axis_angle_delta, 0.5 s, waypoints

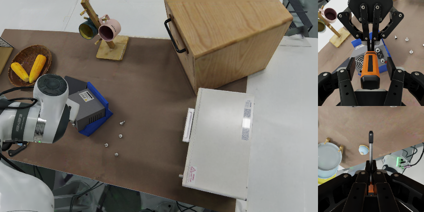R 366 37 246, -15 62 -77, -71 -61 -35, 5. L 324 67 277, 69 -50 -53, -71 -61 -36, 61. Camera 254 -572 924, 31 24 -92, 20 -96 -18

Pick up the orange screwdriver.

right position: 0.0 0.0 0.0; gripper: 0.0
left position: 0.0 0.0 0.0; gripper: 2.0
